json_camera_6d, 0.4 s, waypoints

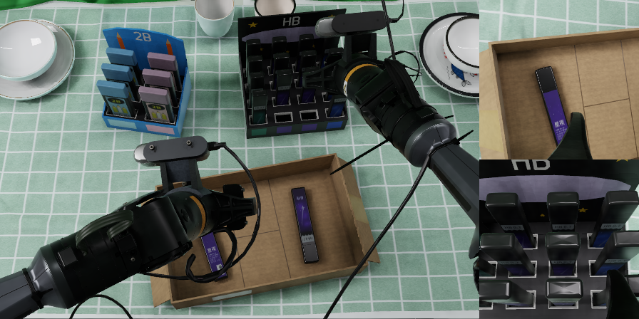R 160 -145 832, -6 -32 95, 99 -10 2, 22. L -38 61 709, 20 -1 98, 97 -11 -20, 61. Camera 851, -1 -39 -92
{"right": {"position": [0.160, -0.145, 0.832], "rotation": [-0.091, -0.941, -0.325, 0.994, -0.104, 0.023], "gripper": 0.022}, "left": {"position": [-0.038, 0.061, 0.709], "rotation": [-0.112, -0.994, 0.012, 0.973, -0.112, -0.200], "gripper": 0.061}}

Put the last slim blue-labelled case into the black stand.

{"right": {"position": [0.160, -0.140, 0.843], "rotation": [-0.092, -0.942, -0.322, 0.994, -0.105, 0.026], "gripper": 0.000}, "left": {"position": [-0.039, 0.061, 0.710], "rotation": [-0.115, -0.993, 0.015, 0.974, -0.116, -0.196], "gripper": 0.062}}
